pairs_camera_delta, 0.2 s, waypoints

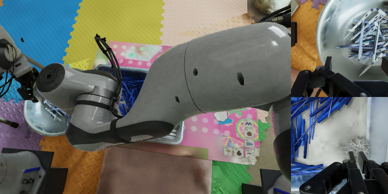R -181 81 699, 5 36 93, -22 92 -34, 14. L -491 -12 848, 10 65 75, -7 -75 66, 89. Camera 984, -5 -36 -93

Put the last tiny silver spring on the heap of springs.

R: position x=+22 y=-28 z=-60 rotation rx=+0.1 ry=-0.1 rz=-0.6 grip=+1 | L: position x=+0 y=+0 z=+0 rotation rx=+0.0 ry=+0.0 rz=+0.0
